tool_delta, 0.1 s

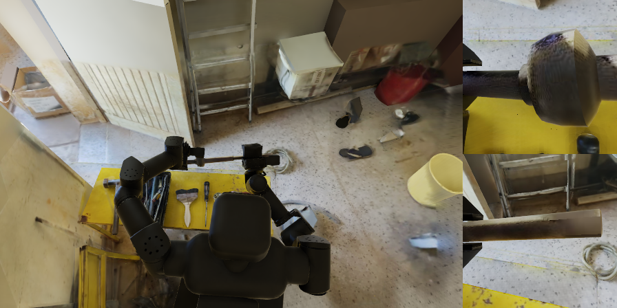R 97 1140 691, -10 77 63, 6 64 -77, 23. L -263 1222 699, -7 99 15, -2 15 -99, 22. Camera 1332, 1 85 53, 100 -1 0

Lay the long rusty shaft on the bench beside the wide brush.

R490530530490493506477 L489496506492492504478
